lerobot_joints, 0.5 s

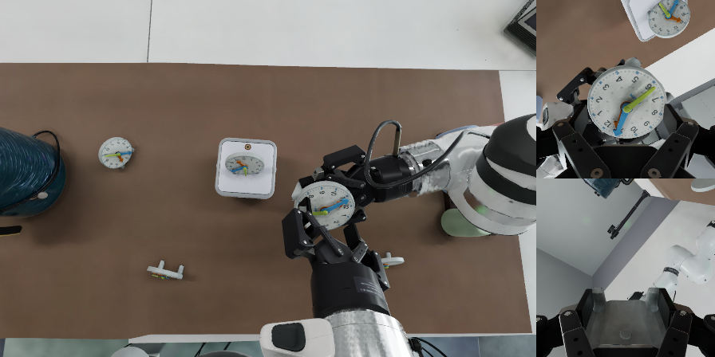R joints 8 9 -1 -115 85 84 16, 489 -63 342, -27 96 -2, -75 -22 -63, 68. L joints -26 0 -34 -102 41 125 139, 467 -88 376, 67 -5 -74, 43 84 33, 86. Camera 467 7 765, 14 -1 -99, 0 -100 1
{"right_j1.pos": 8.1, "right_j2.pos": 8.8, "right_j3.pos": -1.4, "right_j4.pos": -115.1, "right_j5.pos": 84.5, "right_j6.pos": 84.2, "right_j7.pos": 16.1, "right_grip.pos": 78, "left_j1.pos": -26.0, "left_j2.pos": 0.4, "left_j3.pos": -33.8, "left_j4.pos": -102.1, "left_j5.pos": 40.8, "left_j6.pos": 124.7, "left_j7.pos": 139.2, "left_grip.pos": 98}

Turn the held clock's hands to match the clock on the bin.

{"right_j1.pos": 8.1, "right_j2.pos": 8.8, "right_j3.pos": -1.4, "right_j4.pos": -115.1, "right_j5.pos": 84.5, "right_j6.pos": 84.2, "right_j7.pos": 16.1, "right_grip.pos": 54, "left_j1.pos": -26.0, "left_j2.pos": 0.4, "left_j3.pos": -33.8, "left_j4.pos": -102.1, "left_j5.pos": 40.9, "left_j6.pos": 124.3, "left_j7.pos": 139.2, "left_grip.pos": 95}
